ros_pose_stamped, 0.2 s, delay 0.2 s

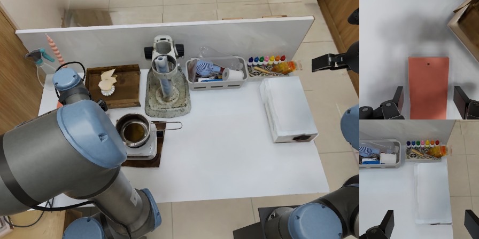R 369 -363 401, 45 1 -89, -1 -100 -2, 87. L 434 361 16, 0 0 -100, 76 -65 0, 65. Camera -31 48 954, 44 -2 -90, -6 -100 -1
right_pose: {position: {x: 0.3686, y: -0.3625, z: 0.4008}, orientation: {x: -0.973, y: 0.004, z: -0.229, w: 0.007}}
right_gripper: {position: 0.0874}
left_pose: {position: {x: 0.4339, y: 0.3610, z: 0.0158}, orientation: {x: 0.909, y: 0.416, z: -0.001, w: 0.000}}
left_gripper: {position: 0.0650}

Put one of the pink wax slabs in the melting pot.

left_pose: {position: {x: 0.4332, y: 0.3609, z: 0.0109}, orientation: {x: 0.910, y: 0.415, z: -0.001, w: 0.001}}
left_gripper: {position: 0.0647}
